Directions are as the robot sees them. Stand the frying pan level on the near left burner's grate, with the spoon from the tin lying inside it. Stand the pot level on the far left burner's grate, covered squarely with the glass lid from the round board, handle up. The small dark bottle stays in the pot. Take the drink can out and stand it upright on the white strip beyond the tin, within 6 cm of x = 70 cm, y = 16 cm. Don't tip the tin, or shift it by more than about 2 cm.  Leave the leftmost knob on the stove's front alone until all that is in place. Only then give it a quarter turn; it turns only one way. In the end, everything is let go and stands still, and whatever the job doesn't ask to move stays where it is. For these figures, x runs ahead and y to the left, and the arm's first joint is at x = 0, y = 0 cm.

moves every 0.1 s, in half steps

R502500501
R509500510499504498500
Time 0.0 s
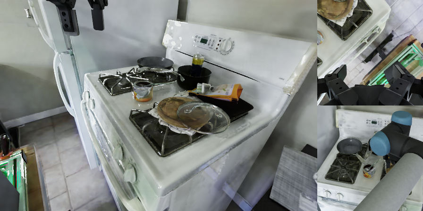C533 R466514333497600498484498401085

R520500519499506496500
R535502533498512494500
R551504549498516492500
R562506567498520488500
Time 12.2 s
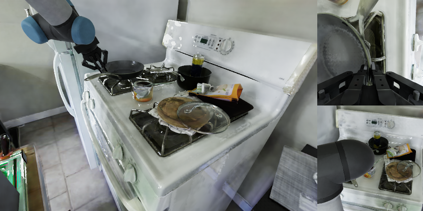C533 R438570428535592518420540455005

R499506498498500501521
R500506500498500501521
R500504500500500500513
hold
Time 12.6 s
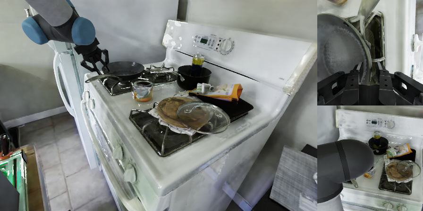C533 R438571428535592518420539455026

hold
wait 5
R495488497
R490478495
R490474495
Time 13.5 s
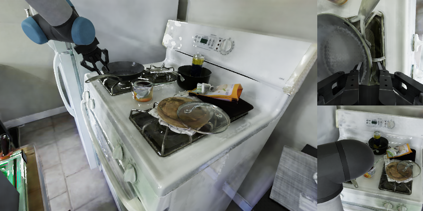C533 R437570428535592518420540455026

R490466495500500500534
R490460495500500500534
R492454494500500500534
R493450496500500500534
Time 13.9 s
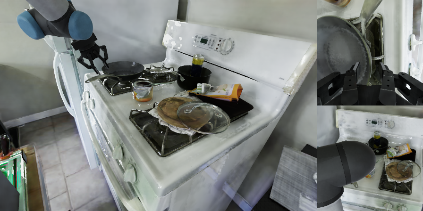C533 R436566427535592518420539455043

R493446498500500500524
R494444500500500500510
R494446500
R496446501
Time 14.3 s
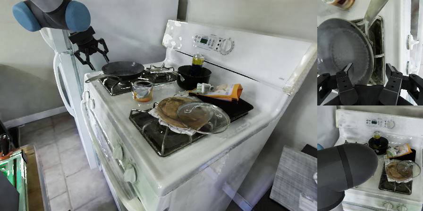C533 R435561426535592517420539455060

R498446501
R499444502
R501444502
R501442502
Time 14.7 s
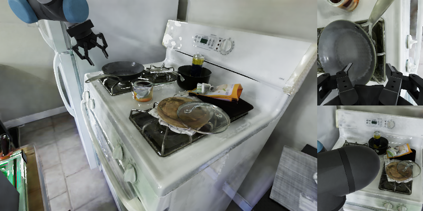C533 R435555426535592517420539455060

R501442502
R501444502
R501444502
R501444502
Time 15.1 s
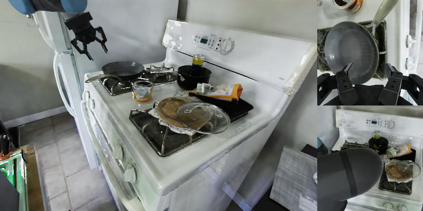C533 R435549426535592517420539455060

R501444502
R501442502
R501442502
R501442502
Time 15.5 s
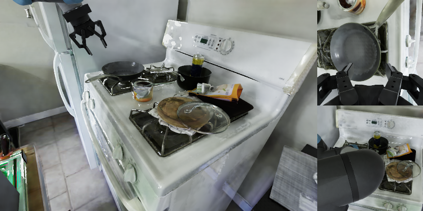C533 R435544426535592517420539455060

R501444502
R501456502
R501468502
R501478502
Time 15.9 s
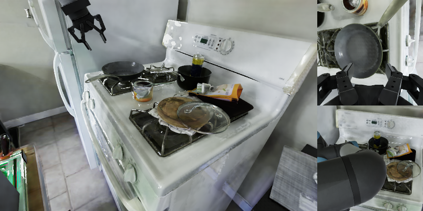C533 R435539426535592517420539455060

R501484502
R501490502
R501494502
hold
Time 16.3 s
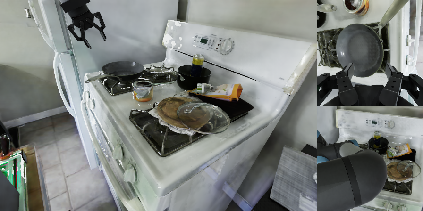C533 R435537426535592518420539455060

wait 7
R499504498
R501504498
R511508497496494499500
R525510494492490500500
R546516492486482502500
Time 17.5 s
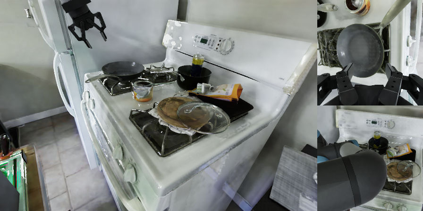C533 R436538426535592517421539453060

R567520488480476504500
R588522486476468505500
R605526481473462508500
R620528474472458511500
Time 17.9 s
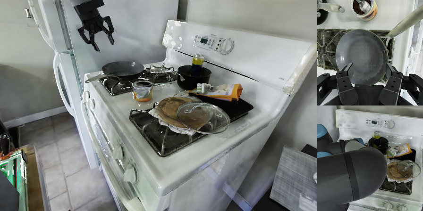C533 R446541425531594513427533440060

R631530469471452513500
R638532460469448516500
R645534454472446517500
R649534446472444519500
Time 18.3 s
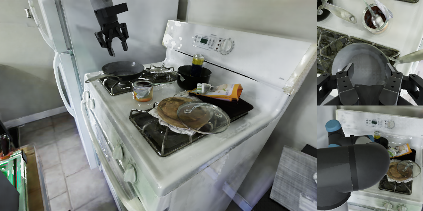C533 R461545420524597506440520423060

R649534440477442522500
R647532434480442523500
R642532432484442524500
R635530430486446523500
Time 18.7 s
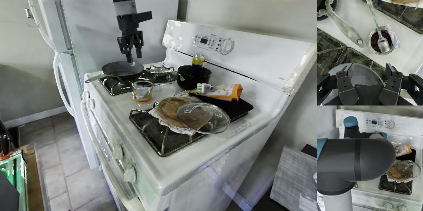C533 R479549413514599502459507409060

R625528429490448522500
R615524432494452521500
R602520436495458518500
R587516442499464517500
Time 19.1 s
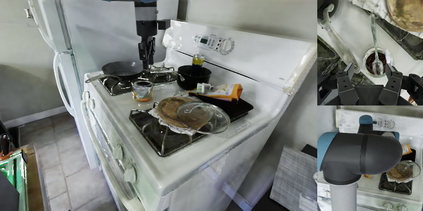C533 R492553404505600500478501402060

R569512452500472513500
R550508466501480510500
R533504477500488506500
R521502487501492504500
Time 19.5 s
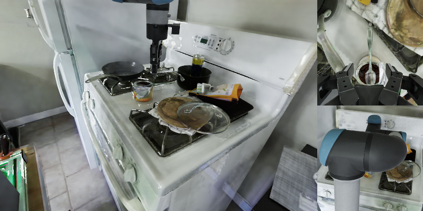C533 R499554400501600500488500401060

R513500494
R508498498
R506496498
R504496499
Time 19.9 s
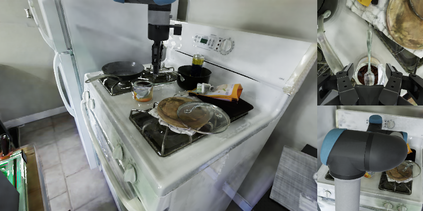C533 R500554399500600500489500401060

R504496499
R504498499
hold
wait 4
R502510501500500500468
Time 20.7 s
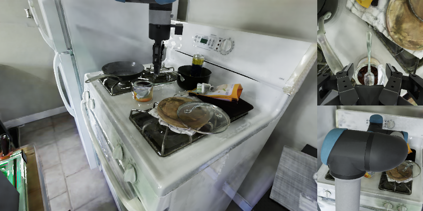C533 R500554399500600500489500401060

R509522502500500500468
R513532500500500500468
R517540501
R516538499500500500479
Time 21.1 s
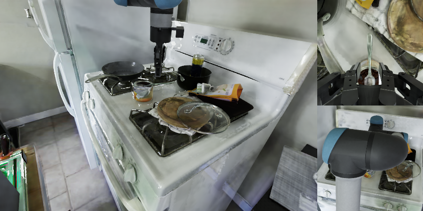C533 R502557399500600500489500401032

R512542498500500500492
R510546499
R506550498
R506552498
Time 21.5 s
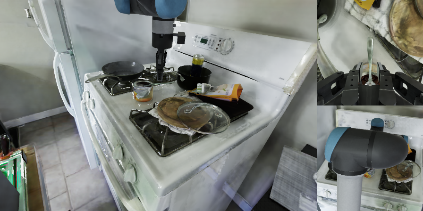C533 R503562400500600501489501401028

R504546499
R501540498
R499534498
R498524499
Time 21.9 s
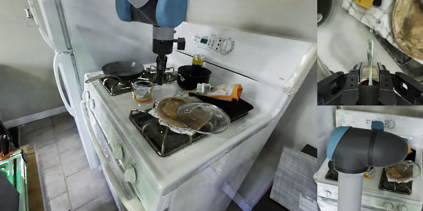C533 R504566400500600501489501401028

R498518499
R498512499
R498508499
R497506497498500501472
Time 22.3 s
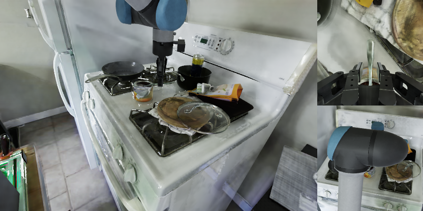C533 R504567400500600501489501401028

R497504497498500501472
R498504499498500501472
hold
R498500499500500500483
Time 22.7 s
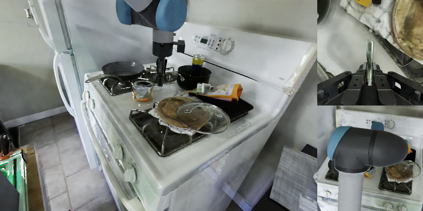C533 R504568399500600500489500401008

R498500501500500500491
R498500501500500500491
R498500501500500500491
hold
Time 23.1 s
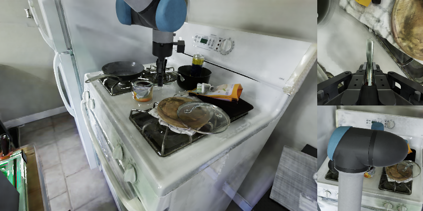C533 R504568399500600500489500401008

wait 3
R500494500500498492491
R498490501499500484491
R498484501497500476491
R498482501498500471491
R504480501497500476491
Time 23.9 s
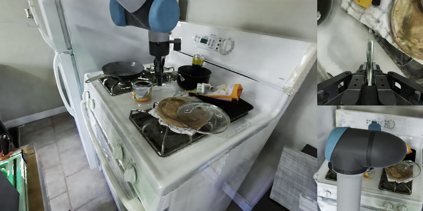C533 R503567399508600499489500401008

R513482500499500484491
R518482499501500489491
R525484499
R521474500
